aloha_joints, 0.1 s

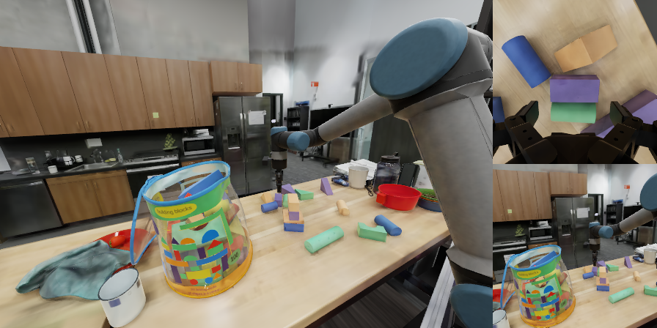R joints -190 -65 92 -116 -90 -53, 641 19 90, 0 0 -100, 68 -73 0, 85. Camera 116 563 431, 80 -53 -27, -57 -82 -7
[-3.322, -1.143, 1.601, -2.027, -1.568, -0.932, 1.00]

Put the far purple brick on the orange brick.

[-3.322, -1.131, 1.613, -2.051, -1.569, -0.929, 1.00]
